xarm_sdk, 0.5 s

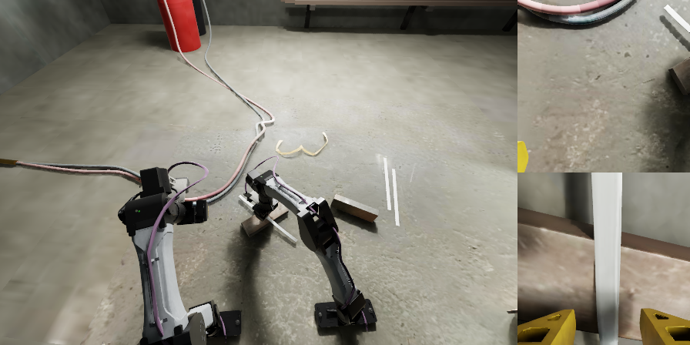R 380 10 52, -2 -1 -100, 70 -72 0, 36. L 268 272 316, 47 -1 -88, 1 -100 1, 94. Camera -61 61 898, 63 -3 -78, -7 -100 -2
right.set_servo_cartesian([380.4, 9.6, 51.8, -179.8, 1.2, 44.2])
right.set_gripper_position(325)
left.set_servo_cartesian([268.2, 272.2, 315.5, 179.3, -28.0, 1.0])
left.set_gripper_position(850)

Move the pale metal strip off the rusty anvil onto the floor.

right.set_servo_cartesian([379.5, 8.8, 30.4, -179.9, 1.0, 43.6])
right.set_gripper_position(319)
left.set_servo_cartesian([268.2, 272.2, 315.6, 179.3, -28.0, 1.0])
